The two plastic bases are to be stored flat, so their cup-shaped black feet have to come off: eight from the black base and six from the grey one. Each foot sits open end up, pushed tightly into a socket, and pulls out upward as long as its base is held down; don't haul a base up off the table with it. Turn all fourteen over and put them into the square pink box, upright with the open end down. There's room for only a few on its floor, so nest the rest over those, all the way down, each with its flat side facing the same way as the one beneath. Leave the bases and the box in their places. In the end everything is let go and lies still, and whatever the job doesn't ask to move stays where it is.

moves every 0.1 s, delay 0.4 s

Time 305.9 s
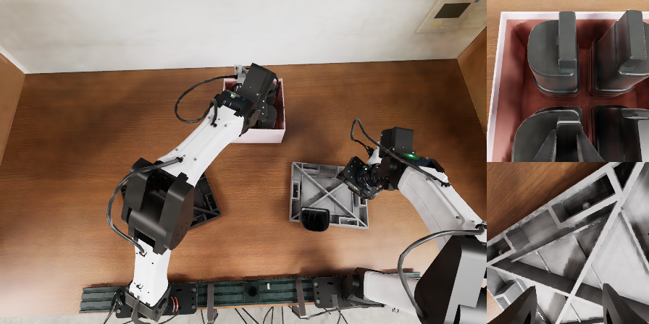C568 R564685303479596518578528444043 L500667364504578563600498496015

hold
L501474502502500499500
L503447504504500498500
L510424495505504497500
L516414486507508497500
L524448460501517501510
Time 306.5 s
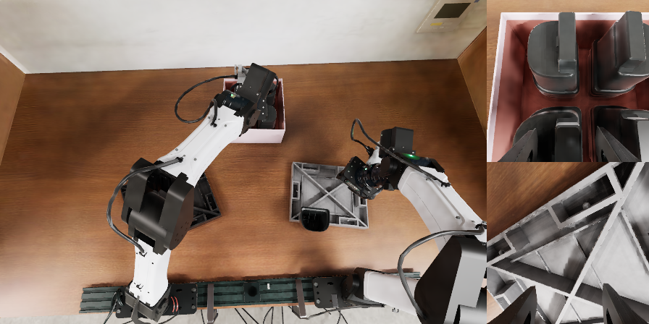C568 R564685303479596518578528444043 L500667364504578562600498496039

L536473441497525504510
L539489427494531506514
L536500423492533508510
L531503423493534508515
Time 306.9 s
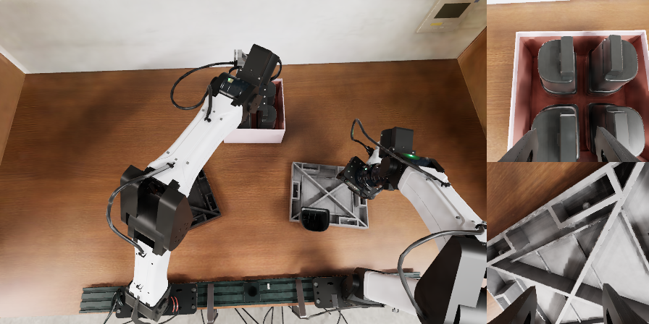C568 R564685303479596518578528444043 L501652361505579562600498494042

L528501424494536507510
L528501425494539507514
L530502426494542507510
L534513427492546508515
